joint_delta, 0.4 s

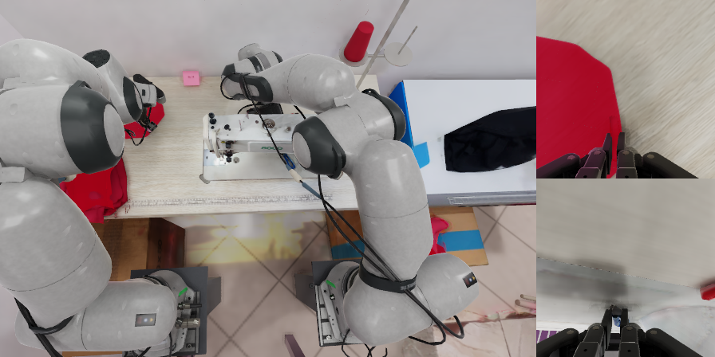R joints 17 60 6 -72 -6 81 2, 460 -106 15, -71 -33 -62, 40 -92 2, 14. L joints -3 31 11 -123 -13 153 58, 557 370 15, 1 0 -100, -65 -76 0, 9. Camera 67 8 919, 30 -6 -95, -5 -100 5

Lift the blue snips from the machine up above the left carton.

R497486504474493517500486 L497503502497503502497491
